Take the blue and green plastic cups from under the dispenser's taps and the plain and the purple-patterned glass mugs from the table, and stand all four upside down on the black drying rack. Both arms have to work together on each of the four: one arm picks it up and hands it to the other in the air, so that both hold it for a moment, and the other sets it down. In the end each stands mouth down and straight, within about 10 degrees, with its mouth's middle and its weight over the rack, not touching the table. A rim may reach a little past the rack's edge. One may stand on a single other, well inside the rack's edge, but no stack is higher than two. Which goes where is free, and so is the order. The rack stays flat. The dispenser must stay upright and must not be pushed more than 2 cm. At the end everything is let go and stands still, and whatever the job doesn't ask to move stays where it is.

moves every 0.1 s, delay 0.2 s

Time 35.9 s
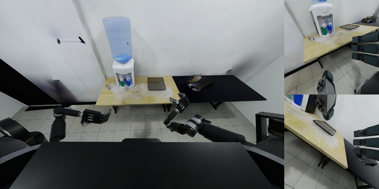C548 R594679395466560573406480473099e578632294 L395686348480557580593486533099e370643269 E500548

hold
B505501500
B510502500
B515503500
B518504500
B519504499
B519505499
B519505500
B519505500
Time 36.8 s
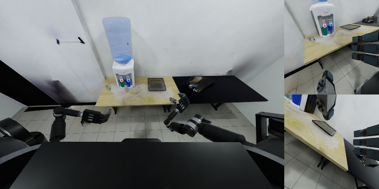C550 R593682392466560573406480473099e577636291 L394689344480557579593486534099e369646265 E500548

B519504500
B519504500
B519504500
B519505500
B519505500
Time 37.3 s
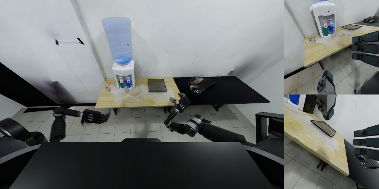C549 R592679392466560573406480472099e577632291 L393686343479557579593486534099e369643264 E500548

B519505500
B519504499
B519504500
B519504500
B519504500
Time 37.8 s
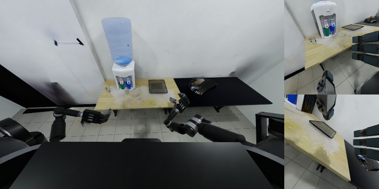C548 R594679394467560573406480473099e578632293 L394686348480557580593486533099e369643269 E500548

B519505500
B519505499
B519505499
B519504500
B519504500
